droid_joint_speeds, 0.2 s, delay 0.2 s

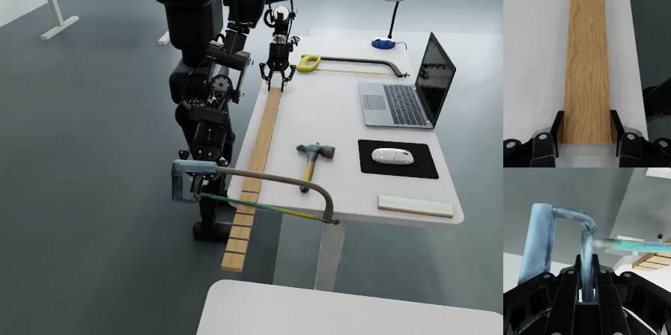R joints 67 -12 -101 80 80 -22 4, 152 -608 64, -12 -76 -64, 98 1 -19, 14. L joints -59 9 24 -71 -58 0 13, 263 18 22, 1 -61 -79, -100 -2 1, 46. Camera 434 -1277 703, -16 76 -63, 98 19 -2

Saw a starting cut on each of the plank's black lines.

[-0.05, 0.01, 0.01, -0.09, 0.01, 0.00, -0.03, 1.00, 0.03, -0.06, 0.01, 0.10, 0.00, -0.03, 0.02, 1.00]
